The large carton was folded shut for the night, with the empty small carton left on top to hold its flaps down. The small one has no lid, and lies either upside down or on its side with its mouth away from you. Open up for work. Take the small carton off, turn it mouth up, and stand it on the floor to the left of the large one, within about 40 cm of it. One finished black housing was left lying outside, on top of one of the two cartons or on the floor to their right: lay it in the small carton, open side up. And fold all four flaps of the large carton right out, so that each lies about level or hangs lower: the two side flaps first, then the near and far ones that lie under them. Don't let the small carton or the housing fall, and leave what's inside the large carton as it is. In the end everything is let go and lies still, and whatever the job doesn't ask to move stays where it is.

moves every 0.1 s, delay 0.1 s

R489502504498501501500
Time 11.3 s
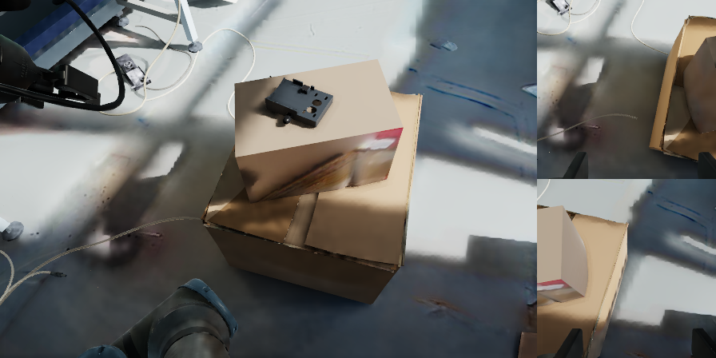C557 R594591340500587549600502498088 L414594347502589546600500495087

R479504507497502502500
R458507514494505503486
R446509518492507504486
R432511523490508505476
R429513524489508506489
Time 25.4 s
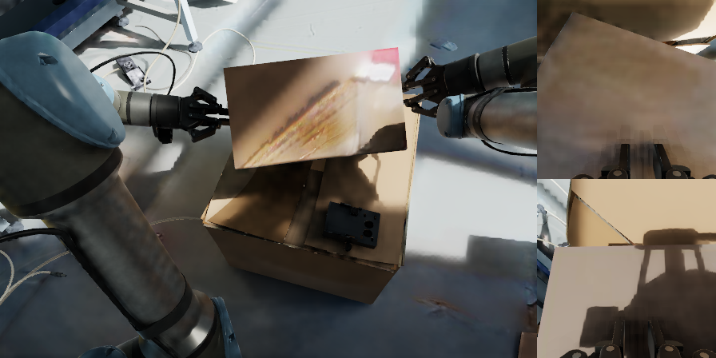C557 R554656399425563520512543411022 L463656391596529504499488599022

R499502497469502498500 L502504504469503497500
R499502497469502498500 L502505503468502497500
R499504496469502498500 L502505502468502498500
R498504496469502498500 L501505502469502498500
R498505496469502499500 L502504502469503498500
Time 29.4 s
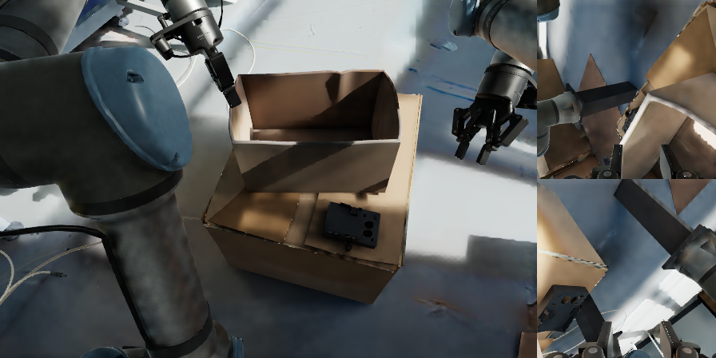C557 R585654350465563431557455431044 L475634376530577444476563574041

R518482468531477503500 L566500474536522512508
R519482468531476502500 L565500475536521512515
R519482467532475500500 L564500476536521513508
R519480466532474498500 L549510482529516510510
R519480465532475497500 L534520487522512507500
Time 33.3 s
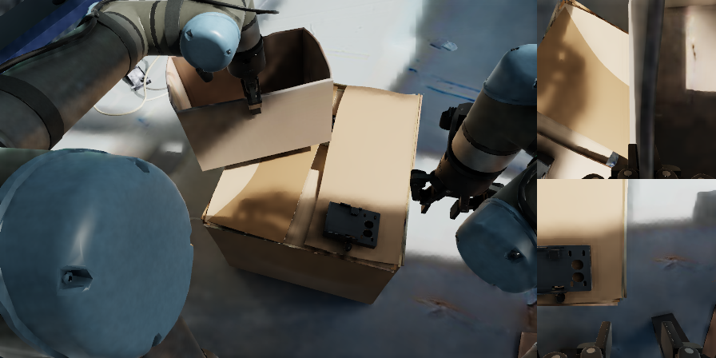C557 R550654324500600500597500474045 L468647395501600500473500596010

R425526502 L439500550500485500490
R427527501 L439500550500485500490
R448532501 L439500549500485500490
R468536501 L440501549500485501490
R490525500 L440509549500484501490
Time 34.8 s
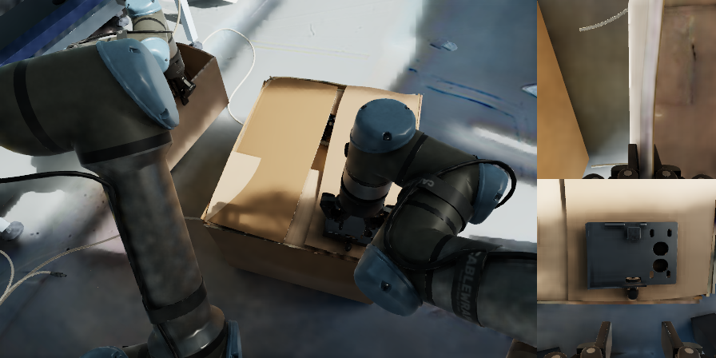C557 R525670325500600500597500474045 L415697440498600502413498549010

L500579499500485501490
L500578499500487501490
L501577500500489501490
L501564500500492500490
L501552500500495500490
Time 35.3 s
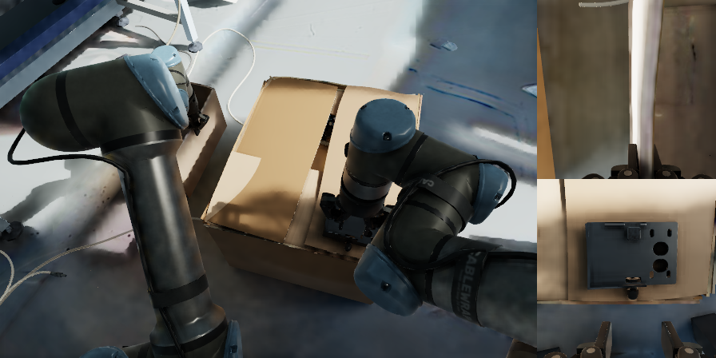C557 R525670325500600500597500474045 L415733440497600501405497530010

L501532501
L501523500
L500515501
L500516501
L500515501
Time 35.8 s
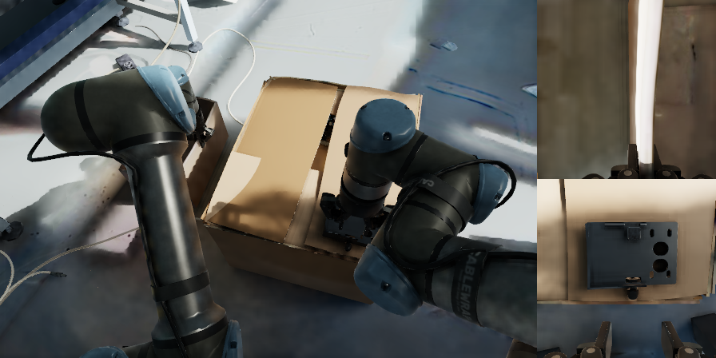C557 R525670325500600500597500474045 L415745440497600501404497529010

L501516501
L501509500500500500535
L500504501500499500535
L500500500500499500535
L500500500500500500523
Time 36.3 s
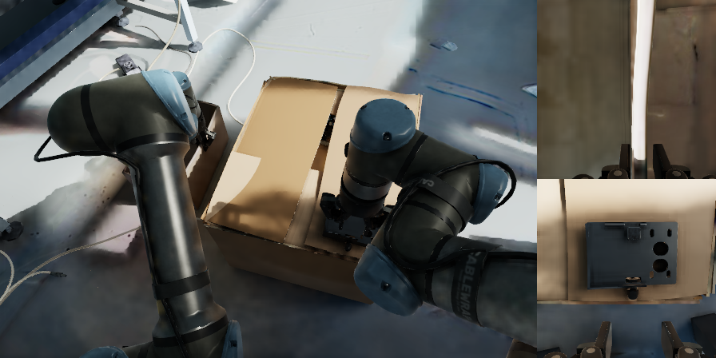C557 R525670325500600500597500474045 L415748440497600501404497528040

L500500500500500500510
hold
hold
R499511499
R499522498
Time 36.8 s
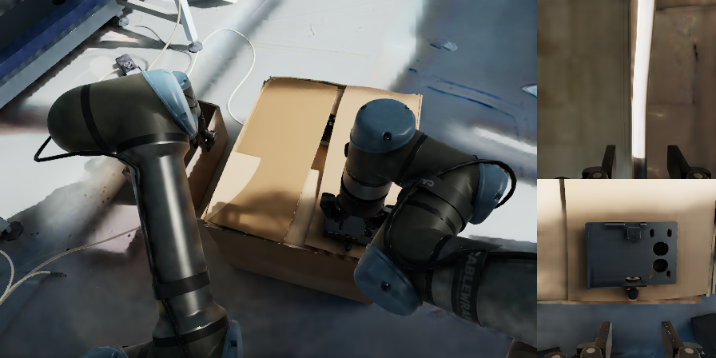C557 R525670325500600500596500474045 L415748440497600501404497528045

R500539497
R500548496
R500548498
R500542499
R500531501
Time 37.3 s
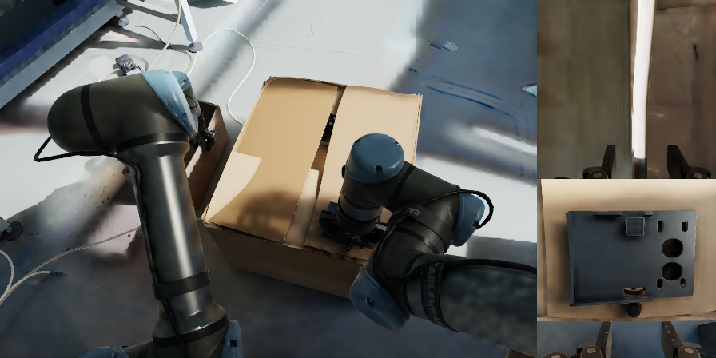C557 R525691324500600500596500474045 L415748440497600501404497528045

R501525501
R501517502
R501515502
R500508501500499500460
R500503500500499500460
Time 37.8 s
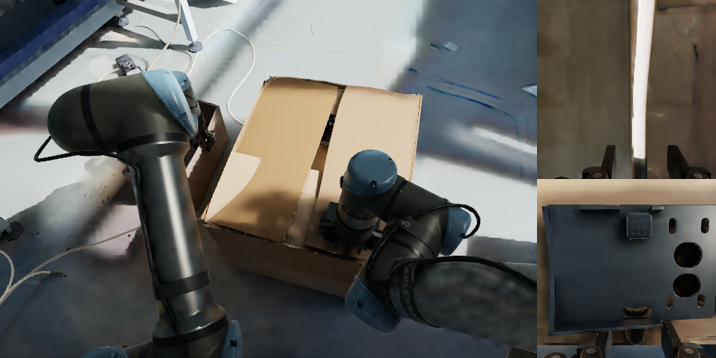C557 R525698325500600500597500474043 L415748440497600501404497528045

R500499500500500500460
R500500500500500500475
R500500500500500500483
R500500500500500500483
R499484501501504503483 L500489500500500500505
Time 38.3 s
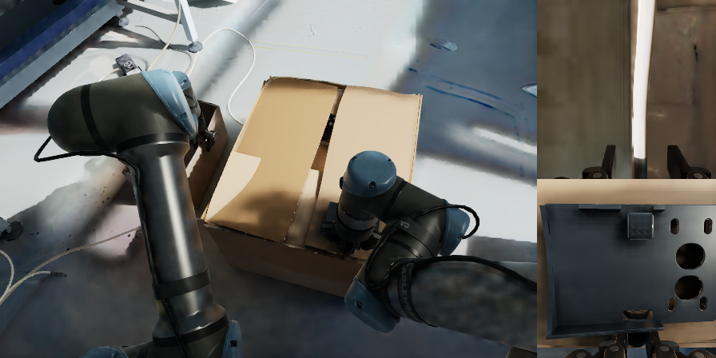C557 R525698325500600500597500474017 L415748440497600501404497528045

R499468501502508505490 L500479500500500500505
R493448508503518513490 L502458497497499499513
R488441514503526519490 L505446494495498498509
R482444524502532526490 L515437481486494492509
R479454527501533527490 L523438471479491487500
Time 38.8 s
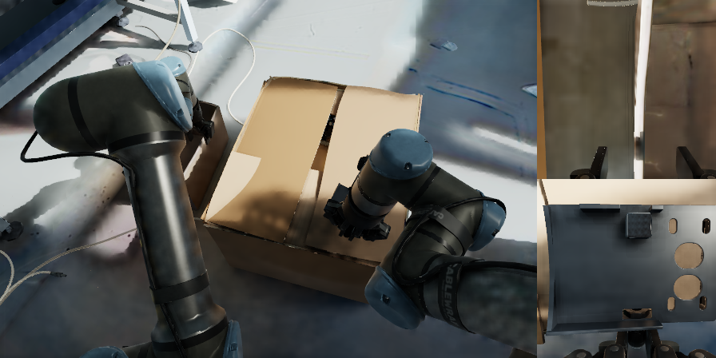C557 R521678329479598507582521447017 L417731437501600493403502525058

R478462529500533528490 L529438463473488484500
R479463528500533528490 L528439462472487485500
R479462529498532529490 L529439461471486485489
R479462529497530530490 L529439461471486486489
R478461529494528532490 L530440461470485487483
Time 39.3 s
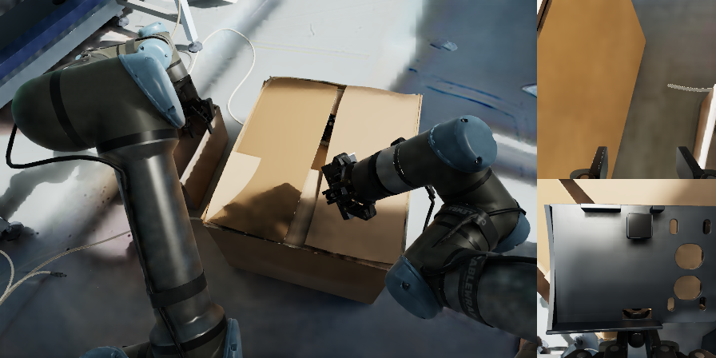C557 R510658344443577529522548415017 L431700417532580449406533493048

R478461529493527533490 L530442461469485489493
R478460530491524535490 L529442461468485490492
R477459531492522536490 L529442461467485491500
R477459531491519537490 L529441462466485492500
R477459531490517538490 L529441462466485493500
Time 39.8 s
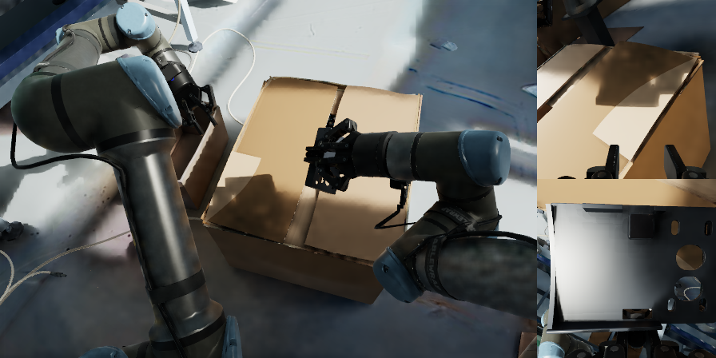C557 R501641357423545545469536412017 L443675400554544429416532456040

R479461530490515537490 L529441462466485494500
R481464528490514535490 L529440462466485494500
R485472521493511527490 L530442463467486494500
R488479516495508520490 L531444463469486494500
R493489508498504510490 L531461466479491496500
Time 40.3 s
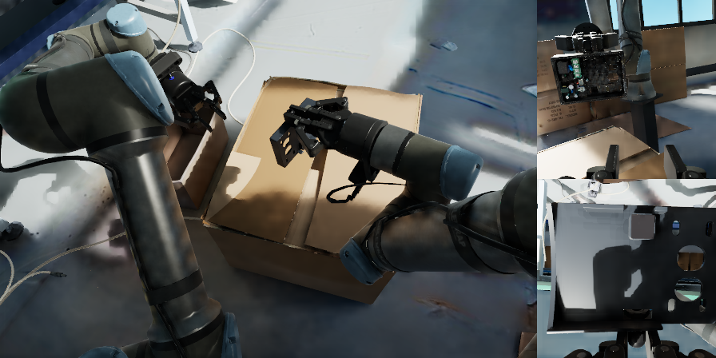C557 R494627369419511558442502419017 L457649382573499432432507427040

R496495503499501504490 L530475470488495498500
L519491483497499500500
L509496493
hold
hold
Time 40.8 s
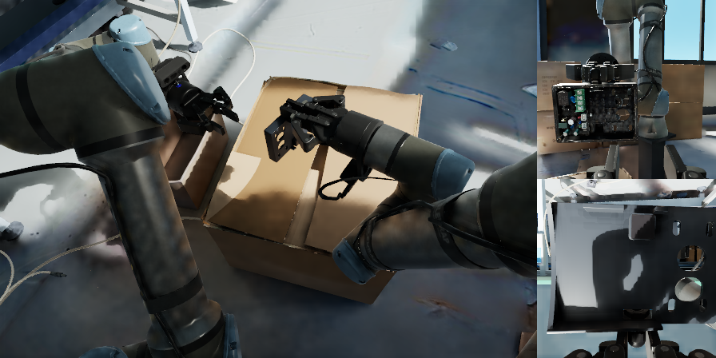C557 R493625369420509559441499419017 L464643375576491436435500424040

hold
L509497493
L518495486
L531492474499500501500
L537491469
L537492469
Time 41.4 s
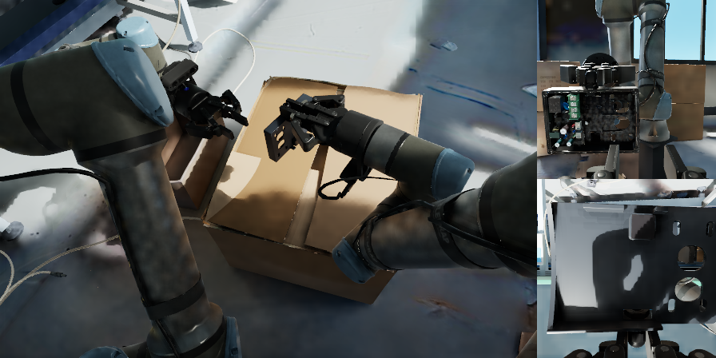C557 R493625369420509559441499419017 L473641367576491436435498424040

L532494474500501501500
L524496480
L520497484
L514498488
L512499490
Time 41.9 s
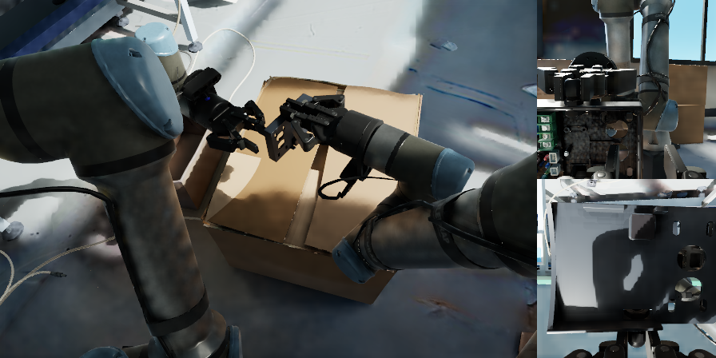C557 R493625369420509559441500419017 L485639357576492435435498424040

L506499494500500500460
L503500498500500500460
L500500500500500500462
L500500500500500500478
L500500500500500500495
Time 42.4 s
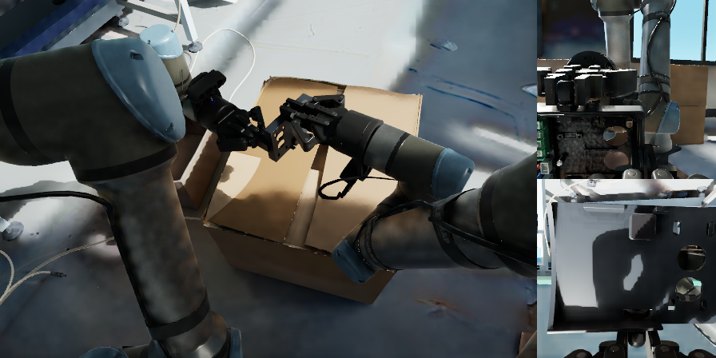C557 R493625369420509559441500419017 L486638356576492435435498424004

hold
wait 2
R501500500500500500528
R501500500500500500528
R501500500500500500528
R500500499500500500517
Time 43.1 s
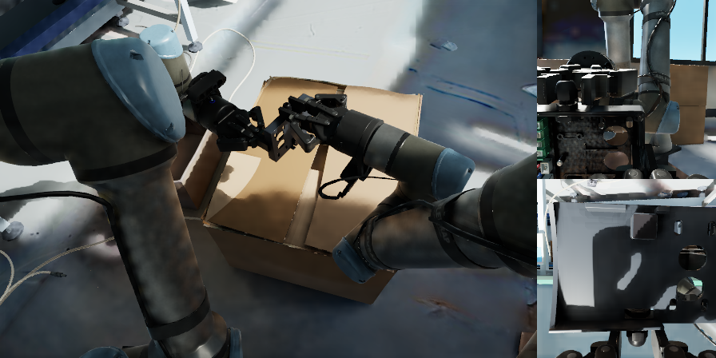C557 R493625369420509559441500419043 L486638356576492435435498424004

R509499493
R519498486
R533505481501498491506 L490501509
R540512481502495483506 L479503517
R532523493503492471514 L462513531503500504496
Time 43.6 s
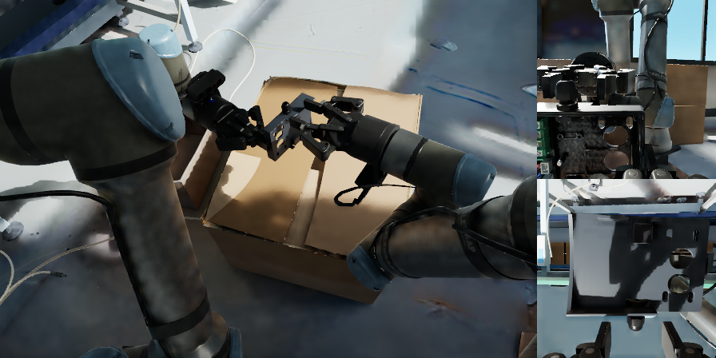C557 R505628363420520556445509417051 L481639360576493435435498424004

R519530505504490465509 L453522538505501508496
R509533514505488461517 L446535543509502514496
R510534515505488461509 L446542542511502518496
R510533515504487462516 L446547541513502520496
R510534515504486462508 L447547541513502520496
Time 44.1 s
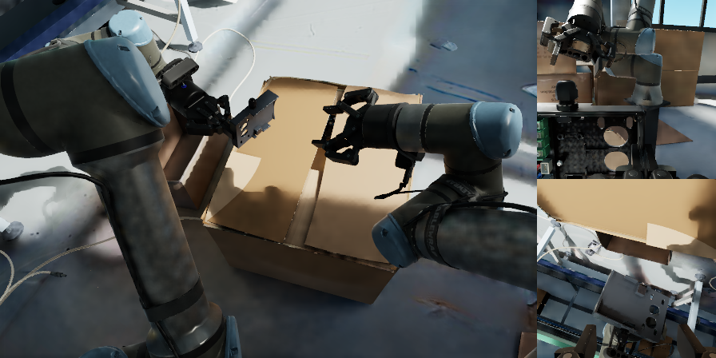C557 R511643369436563544477539411073 L458656379572522434434494426004

R509534515502482463513 L447547541513502520496
R509535515501480464506 L447547541513502521496
R509534515498477466509 L446546541513500521496
R509535514497475467500 L446547542514499521496
R509534514494472469505 L446547542514497521496
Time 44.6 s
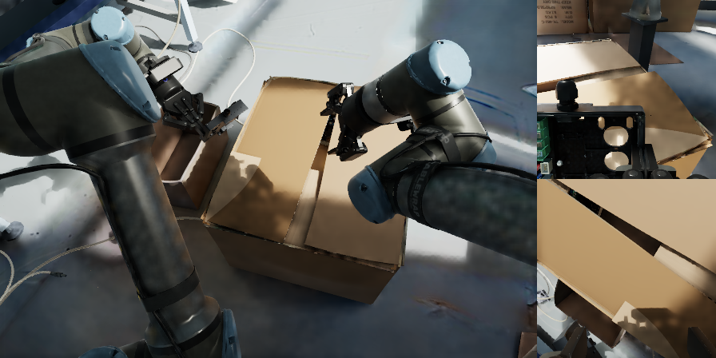C557 R515657375464589528525538411086 L436675396560555441435490425004

R509534514492471471500 L446547542514496522496
R509533513489470473500 L446546542514494522496
R509532513488470474500 L446546541514492522496
R509531512487470475500 L446547541514491522495
R508530513487470475500 L446547541515489522496
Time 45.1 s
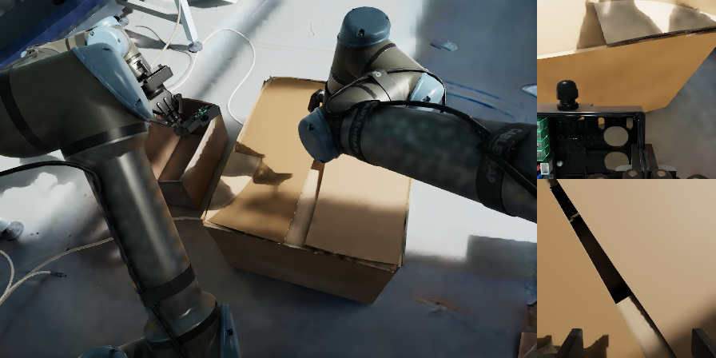C557 R520673382503600500576497436087 L410698419537586466449488415004

R509530512487470476500 L446547541515489522496
R508530513488470476500 L446546541515488522496
R506532509489476481500 L447546541515488522496
R503534505490482486500 L448545540515488522496
R501523501494491493500 L460542529512491517496
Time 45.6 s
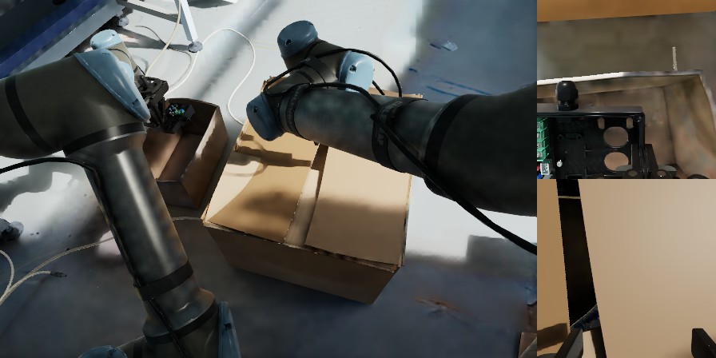C557 R523686386535593490589464472087 L386719438508600494468497405004

R500510500497496497500 L472539520509493512496
L489525508504497505496
L495512503501498502496
L500502499
hold
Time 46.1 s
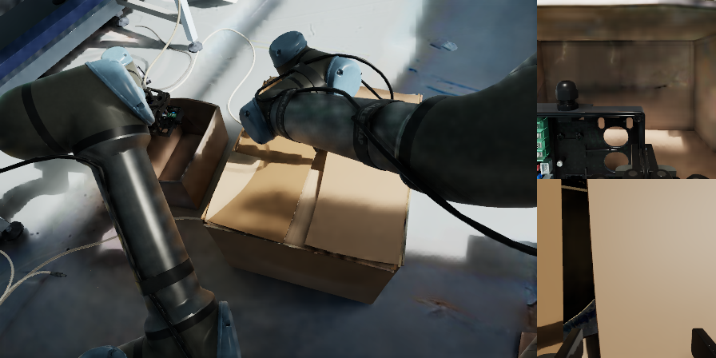C557 R523687386536593489589462474087 L381726442500600500473500404004

hold
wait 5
R502509499 L500515500
R505518498 L500530500
R508525498 L500552500
R509525498 L500562500
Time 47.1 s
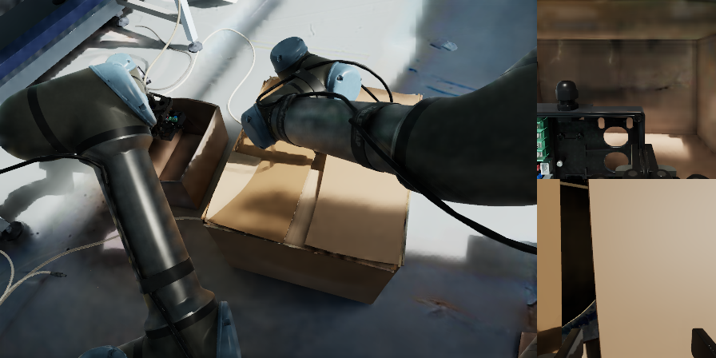C557 R525694386536593489589462474087 L381739442500600500473500404004

R509522498 L500572500
R509519498 L500572500
R509518498 L500569500
R508518498 L500565500
R507506498498500490500 L500551500
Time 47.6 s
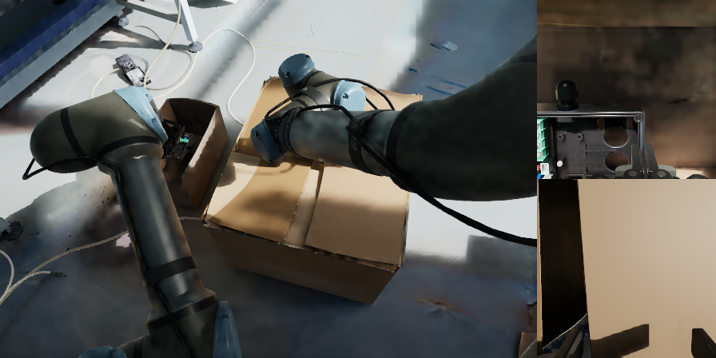C557 R527702385536593489589462474087 L381768442500600500473500404004

R507493499495500481500 L500539499
R503482500493500474500 L500524500
R502480500493500474500 L500518500
R502477500495500479500 L500514500
R504476499496500484500 L500515500
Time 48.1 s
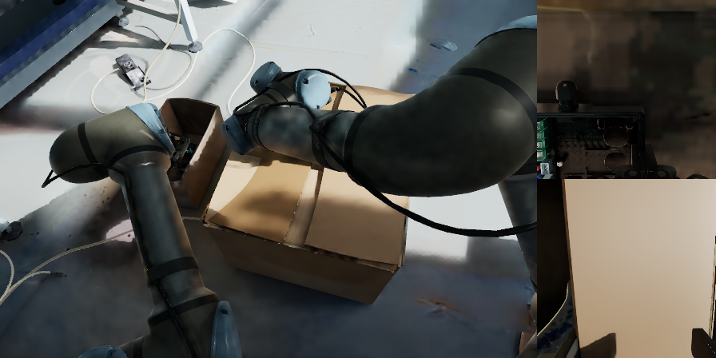C557 R529694384567572480569431480087 L381782441500600499473500404004

R511463497498500491500 L500510500500500500531
R517452495499500495500 L500504501500500500531
R527439493 L500499500500500500531
R534436492500500501500 L500499500500500500518
R544438489501500504500 L500488499500500500505
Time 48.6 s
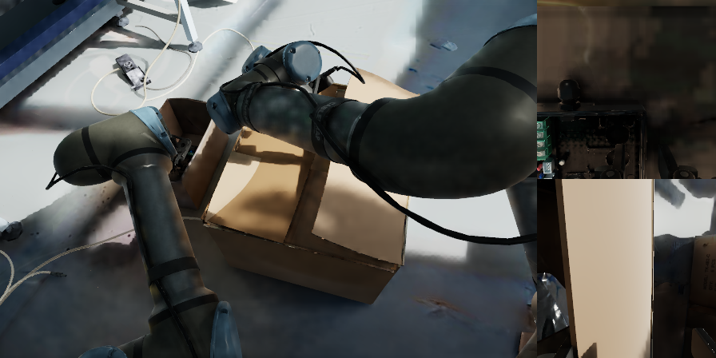C557 R538673382571568479565426481087 L381783442500600499473499404035

R550444487502500506500 L499476500
R559455484503500508500 L499455501
R562463484503500509500 L499444501
R569477482503500510500 L499428501
R571486481503500510500 L499422501
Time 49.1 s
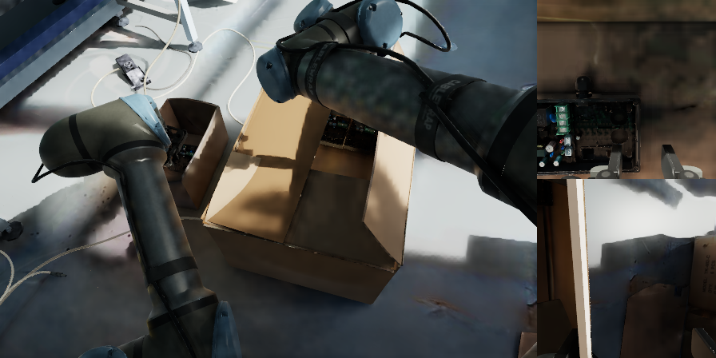C557 R567653373560578482575437478087 L381761441500600499473499404035

R572502480503500510500 L499417501
R571511481503500510500 L500418500
R567526482503500510500 L511421497500505502505
R563534482503500511500 L523425495499509503505
R555546484503500512500 L542434490497516505513
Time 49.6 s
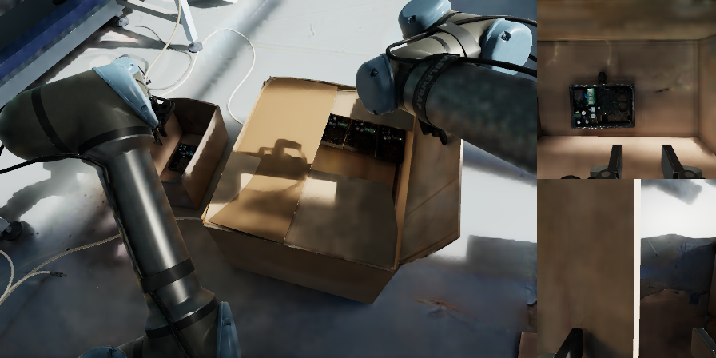C557 R595661365548586486583450476087 L385728441498600499468498405040

R551552486503501512500 L552441488496519506508
R543560488504501512500 L559447485495521507515
R539565488503500512500 L559447485495521507508
R527566491503500513500 L559447485495521508516
R520566493503500512500 L560447486495522508509
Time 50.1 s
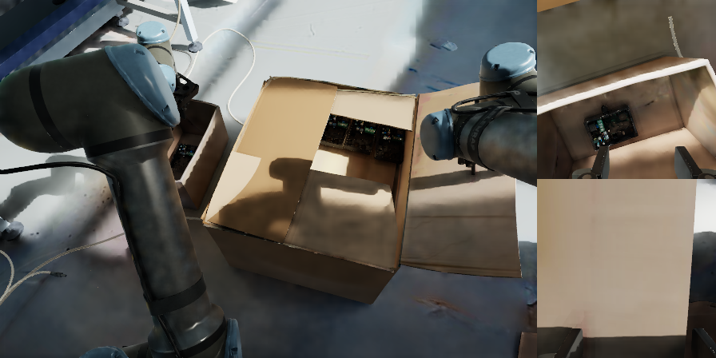C557 R614688360530595491591469474087 L410703434486599494441487420057

R509561496503500511500 L560448485495522507516
R504556497503500509500 L561450485495522507508
R499543499502500508500 L564455484495522507514
R498535499501500506500 L567459484495523508507
R498519499500500503500 L570466483496523508510
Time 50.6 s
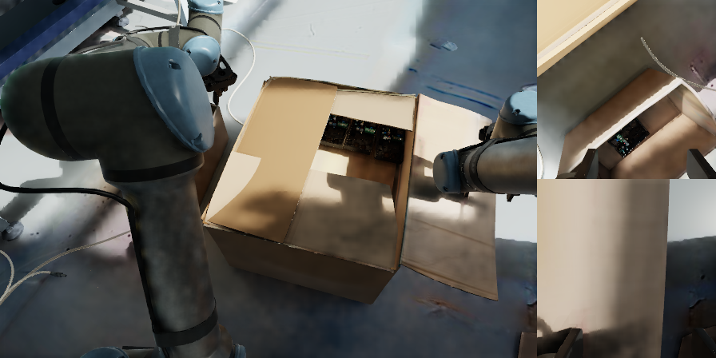C557 R615711359516599496595484472087 L439682426472596493419473447080

R500509499 L572472483496523509500
L575482482496523509506
L576487482495523509500
L577496482496523509500
L577503482496522509500
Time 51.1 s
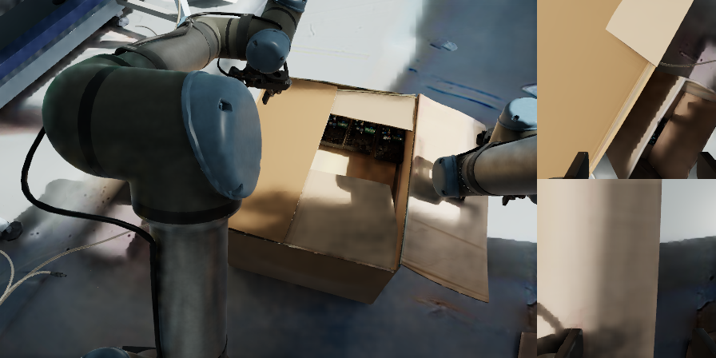C557 R615713359515599495595484472087 L477674417456590501411456485086

L576509482496522509500
L576510482496522508500
L575512482496522508500
L574513482497521508500
L552524488498516507500
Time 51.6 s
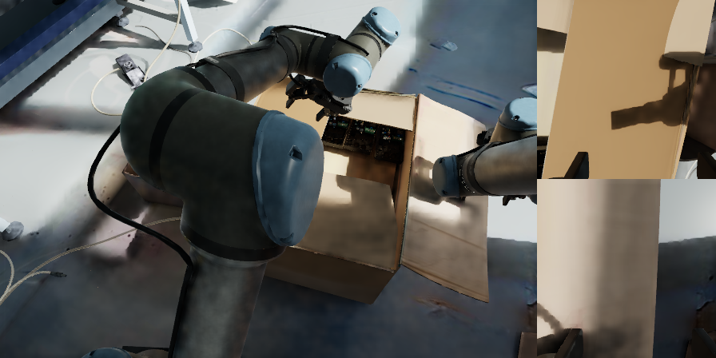C557 R615713359515599495595484472087 L511679408446583513418445517086

L532534493498511505500
L511526498499505502500
L505511498
hold
hold
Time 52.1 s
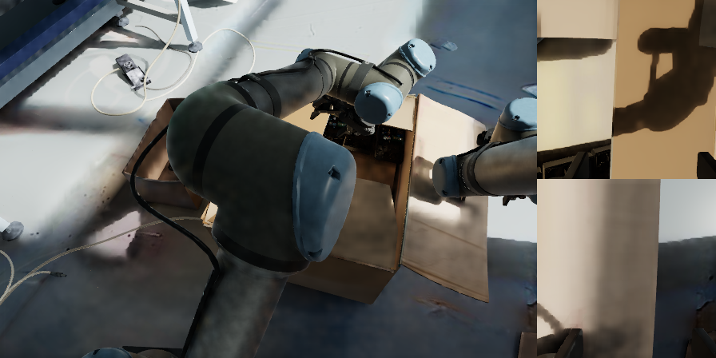C557 R615713359515599495595484472087 L516687407445582516421443523086

L499498500
L499498500
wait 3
L493508502
L487517504
L479528506
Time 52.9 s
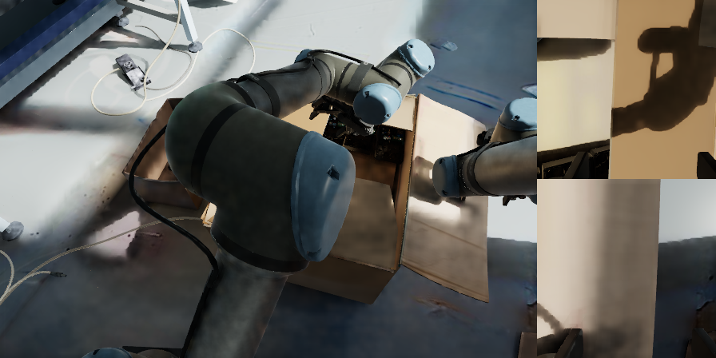C557 R615713359515599495595484472087 L514690408445582516421443523086

L475534507
L476532506
L480526505
L484522503
L484522504
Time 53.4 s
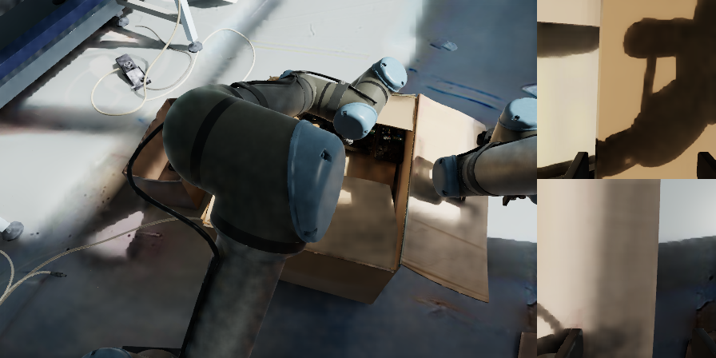C557 R615713359515599495595484472087 L505701410445582516421443523086

L490506502
L495491501
L499479499
L499477500
L495465502
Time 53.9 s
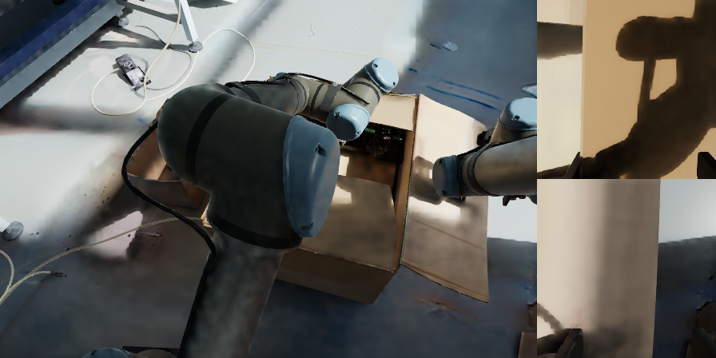C557 R615713359515599495595484472087 L502697410445582516421443523086

L491454504
L480441507
L472435509
L460433512
L453436513
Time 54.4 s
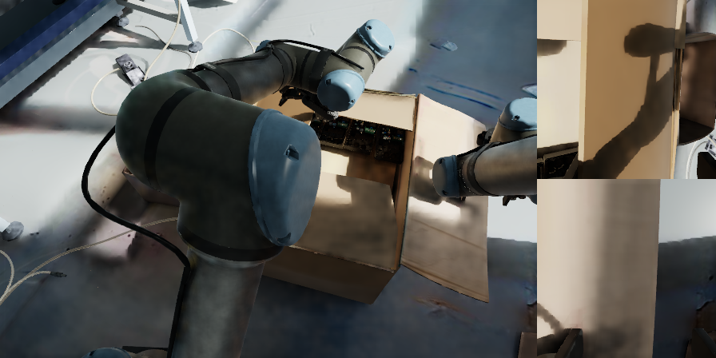C557 R615713359515599495595484472087 L493673413445582516421443523086

L443444516
L438451516
L431465518
L427474520
L424492521499500499500
